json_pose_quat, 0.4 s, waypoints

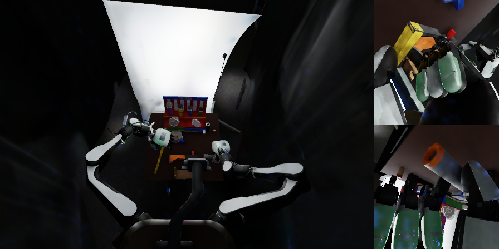R 354 -183 54, 3 67 -74, -100 4 -1, 20, tips 47 94 67, 47 49 71, 21 76 6, 35 74 -11, 48 72 -25. L 405 121 57, -46 1 -89, -5 -100 1, 14, tips 31 -90 71, 31 -49 73, 20 -73 13, 36 -71 1, 49 -73 -16. Camera -101 -20 1123, 54 0 -84, 0 -100 1
{"right": {"position": [0.354, -0.183, 0.054], "rotation": [0.263, -0.647, 0.671, 0.248], "gripper": 0.020, "thumb": [0.047, 0.094, 0.067], "index": [0.047, 0.049, 0.071], "middle": [0.021, 0.076, 0.006], "ring": [0.035, 0.074, -0.011], "little": [0.048, 0.072, -0.025]}, "left": {"position": [0.405, 0.121, 0.057], "rotation": [0.001, -0.972, 0.026, 0.235], "gripper": 0.014, "thumb": [0.031, -0.090, 0.071], "index": [0.031, -0.049, 0.073], "middle": [0.020, -0.073, 0.013], "ring": [0.036, -0.071, 0.001], "little": [0.049, -0.073, -0.016]}}

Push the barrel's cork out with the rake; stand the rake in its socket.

{"right": {"position": [0.355, -0.180, 0.055], "rotation": [0.262, -0.650, 0.671, 0.244], "gripper": 0.000, "thumb": [0.047, 0.094, 0.066]}, "left": {"position": [0.425, 0.055, 0.138], "rotation": [-0.020, -0.986, 0.159, 0.033], "gripper": 0.000, "index": [0.031, -0.048, 0.074]}}
